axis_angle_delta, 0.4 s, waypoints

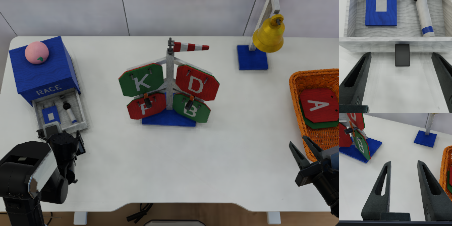R 259 -279 270, 89 36 -27, 38 -93 -1, 34. L 353 337 39, 73 24 -64, 32 -95 1, 78. Camera 39 25 1035, 36 0 -93, -1 -100 0

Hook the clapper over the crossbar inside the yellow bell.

right position: 0.0 0.0 0.0; gripper: 3.4
left position: -1.6 -0.5 2.2; rotation: 0.08 0.96 -0.26 1.2; gripper: 8.0
